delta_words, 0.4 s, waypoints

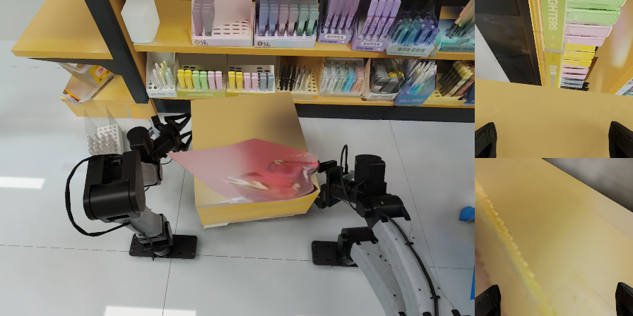R 211 720 343, -62 57 54, 8 73 -68, 79. L -160 703 529, 64 10 76, 0 -99 13, 77. Camera 857, 0 87 50, 100 0 0

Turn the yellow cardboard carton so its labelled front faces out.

R left 28 up 11 near 21 tipnear 6 ccw 4 tipleft 5 L right 30 up 16 near 7 tipaway 3 cw 11 tipright 1 close 1
